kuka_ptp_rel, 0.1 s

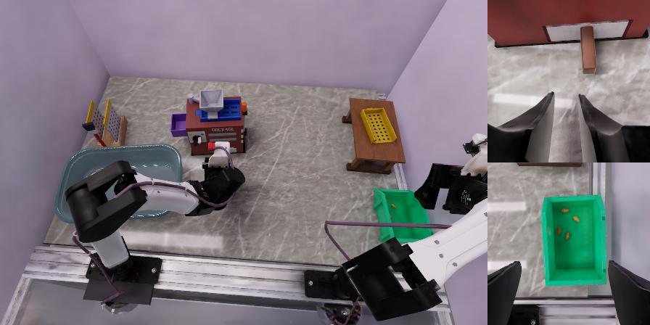R joints -61 71 77 -71 -37 -51, 191 -480 245, 70 0 -71, 0 -100 -1, 85. L joints -54 103 44 14 -54 -34, 322 75 48, 90 13 -41, 11 -99 -7, 22. Camera -104 -37 849, 49 3 -87, 7 -100 1

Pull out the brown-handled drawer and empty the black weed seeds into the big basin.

R: GRIP(86.0)
L: PTP_REL {A1 -0.14, A2 0.75, A3 0.19, A4 0.75, A5 -0.19, A6 0.04}
L: GRIP(21.9)
